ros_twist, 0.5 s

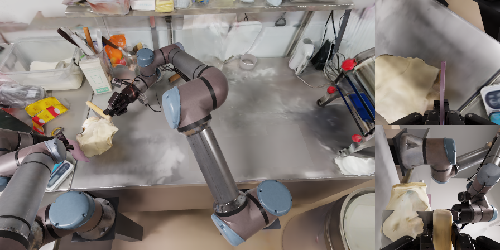R 398 287 172, -75 66 -4, -3 2 100, 28. L 263 440 129, 30 -36 -88, -56 68 -47, 7. Camera -143 -31 923, 53 -3 -85, -6 -100 0

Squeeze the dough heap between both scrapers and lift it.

right_twist: {linear: {x: -0.024, y: 0.045, z: 0.013}, angular: {x: -0.02, y: -0.02, z: 0.01}}
right_gripper: {position: 0.000}
left_twist: {linear: {x: -0.024, y: 0.047, z: 0.011}, angular: {x: -0.02, y: -0.01, z: 0.00}}
left_gripper: {position: 0.000}
